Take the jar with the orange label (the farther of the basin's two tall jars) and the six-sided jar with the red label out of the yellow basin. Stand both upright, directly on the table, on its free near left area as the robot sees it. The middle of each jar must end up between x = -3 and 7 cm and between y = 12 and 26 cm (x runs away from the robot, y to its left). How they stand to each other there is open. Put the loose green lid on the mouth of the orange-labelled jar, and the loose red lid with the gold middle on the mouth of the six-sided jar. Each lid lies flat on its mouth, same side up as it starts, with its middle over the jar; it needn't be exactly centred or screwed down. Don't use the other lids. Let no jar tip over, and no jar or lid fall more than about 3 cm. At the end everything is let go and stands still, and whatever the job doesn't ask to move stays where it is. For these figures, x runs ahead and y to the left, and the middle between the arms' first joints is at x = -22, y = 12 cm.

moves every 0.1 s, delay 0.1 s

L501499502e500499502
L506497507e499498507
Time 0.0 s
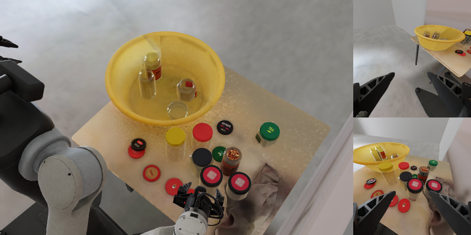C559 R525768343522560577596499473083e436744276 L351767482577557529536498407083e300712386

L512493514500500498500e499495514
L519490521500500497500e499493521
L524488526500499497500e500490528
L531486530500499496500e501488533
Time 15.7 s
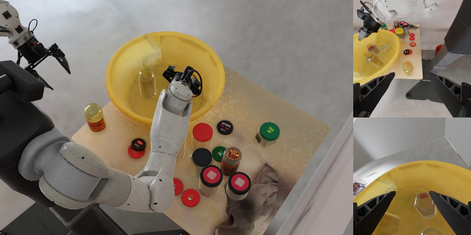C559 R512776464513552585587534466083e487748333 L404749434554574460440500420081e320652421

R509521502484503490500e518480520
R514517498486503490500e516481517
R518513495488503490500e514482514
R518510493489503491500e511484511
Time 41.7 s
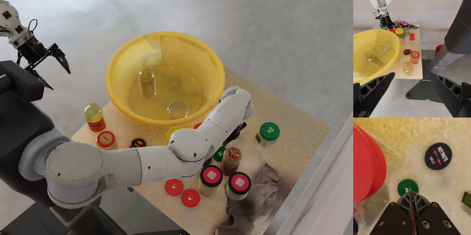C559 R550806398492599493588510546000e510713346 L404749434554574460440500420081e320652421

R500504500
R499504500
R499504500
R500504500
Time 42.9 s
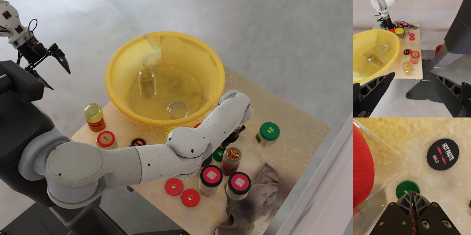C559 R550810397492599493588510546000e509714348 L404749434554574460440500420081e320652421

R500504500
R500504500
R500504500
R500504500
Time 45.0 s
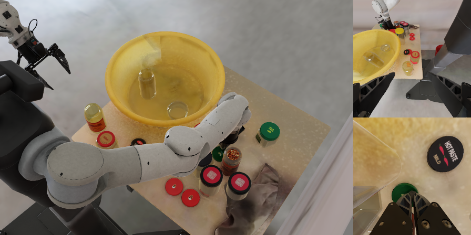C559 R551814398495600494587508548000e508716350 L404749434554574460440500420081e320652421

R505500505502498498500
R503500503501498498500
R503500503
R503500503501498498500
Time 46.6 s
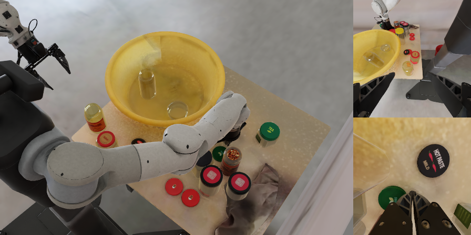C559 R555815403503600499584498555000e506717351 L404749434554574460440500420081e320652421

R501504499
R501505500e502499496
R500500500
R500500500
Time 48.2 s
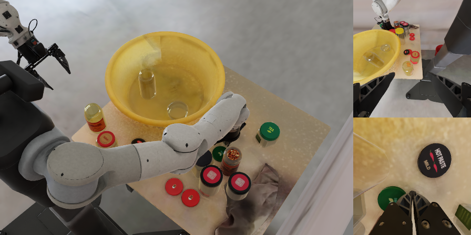C559 R555815403503600498584498555000e506716352 L404749434554574460440500420081e320652421

R501494500
R501495500
R501495501
R501495500
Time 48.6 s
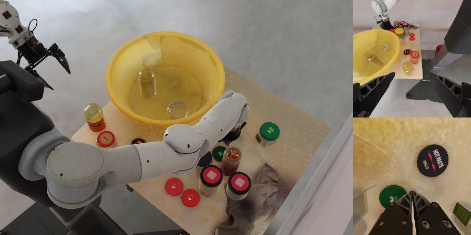C559 R556814403503600498584498555000e507716351 L404749434554574460440500420081e320652421

R500496499500500501514
R498498498500501501508
R498499498
R497499498499501501500
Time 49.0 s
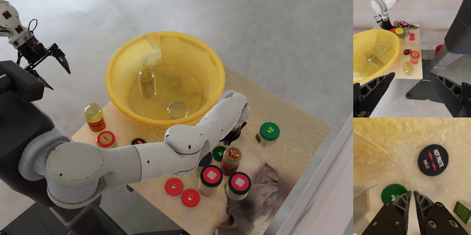C559 R555813402502600498584499554008e508715350 L404749434554574460440500420081e320652421

R497499499499501501540
R497499499499501501540
R497499498500501501540
R497499497500501501540
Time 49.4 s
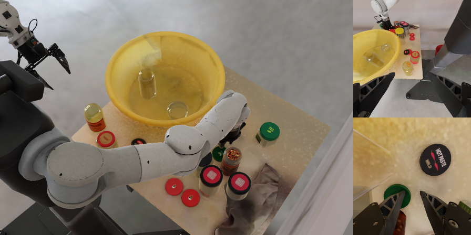C559 R554813401501600497585501553045e508715349 L404749434554574460440500420081e320652421

R498499497499501501531
R497500498499500501515
R497500498
R497500497499501501500
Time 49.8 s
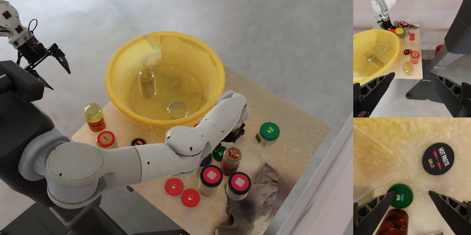C559 R553813400500600496585502553081e508715349 L404749434554574460440500420081e320652421

R497500498
R497500498499501501500
R497500497
R497500496499501501500
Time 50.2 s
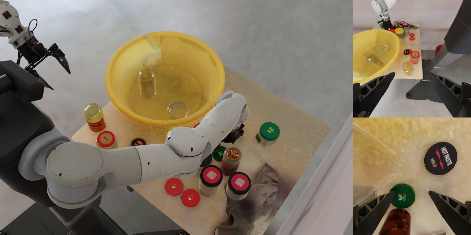C559 R552813400499600495585504552081e509715348 L404749434554574460440500420081e320652421

R496500497
R496500498
R496501498
R497501497500501500500
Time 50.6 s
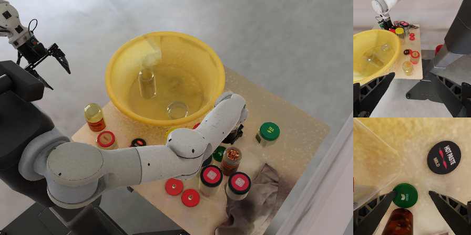C559 R551813399498600494586505551081e509714347 L404749434554574460440500420081e320652421

R496501497
R496500498
R496500499
R496500498
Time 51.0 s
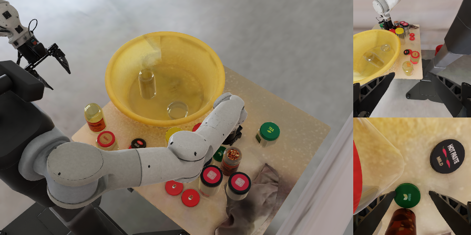C559 R549813398498600494586505551081e510714345 L404749434554574460440500420081e320652421

R497500498500501500500
R498502499
R499503500
R499503500
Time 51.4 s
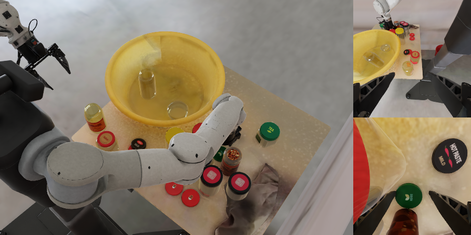C559 R549814397498600494587504550081e511714343 L404749434554574460440500420081e320652421

R499504500
R500500500
R500500500
R500499499
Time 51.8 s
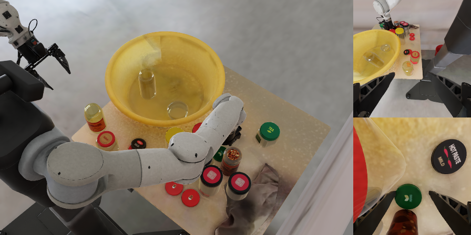C559 R549814398498600495587504550081e510714344 L404749434554574460440500420081e320652421

hold
R499499498501500501500
R499499497502501502500
R499499497503502502500
R498500498503501501500
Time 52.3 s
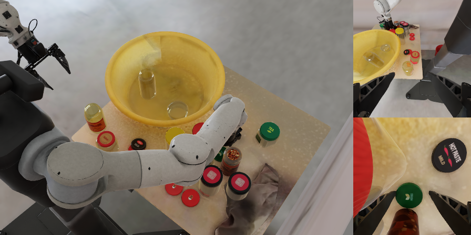C559 R549813397496600497587505549081e511714342 L404749434554574460440500420081e320652421

R498500497503501502500
R497500497504502503500
R499500498503502502500
R499501499
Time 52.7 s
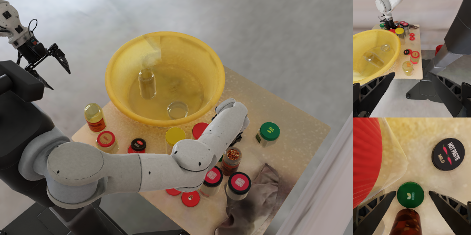C559 R548813396494600501588505547081e512714338 L404749434554574460440500420081e320652421

R499502500
R499503500
R499504500
R499505500
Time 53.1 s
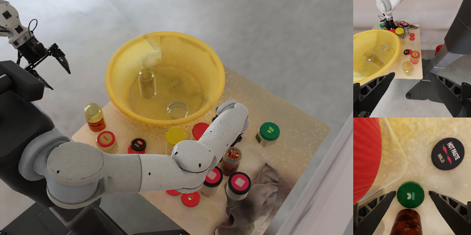C559 R548814396493600502588505547081e512714338 L404749434554574460440500420081e320652421

R499506499
R500500500
R500500500
R502499501
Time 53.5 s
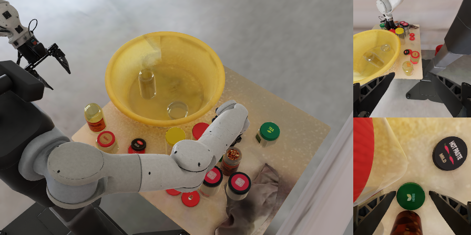C559 R548815396493600502588505547081e512715338 L404749434554574460440500420081e320652421

hold
hold
hold
R499499499
R498499498
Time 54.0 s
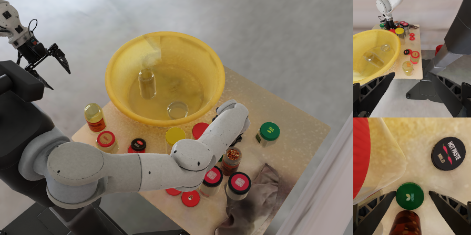C559 R548814396493600502588505547081e512715339 L404749434554574460440500420081e320652421

R498500499
R499501500
R499502500
R500503500
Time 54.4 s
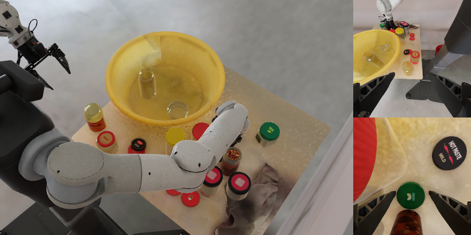C559 R548814396493600502588505547081e512715338 L404749434554574460440500420081e320652421

R500503500
hold
hold
hold
